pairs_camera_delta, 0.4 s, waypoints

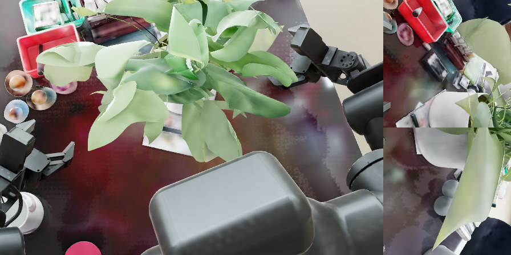R 193 -171 1096, -64 -28 72, 44 -90 4, 107. L -285 16 979, 31 -56 77, 87 49 0, 84. Camera 1153, 0 -21 -98

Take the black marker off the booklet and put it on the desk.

R: position x=+1 y=+45 z=-7 rotation rx=+2.0 ry=+3.3 rz=-14.3 | L: position x=+39 y=-5 z=+27 rotation rx=-1.9 ry=+0.2 rz=+17.0 grip=-15
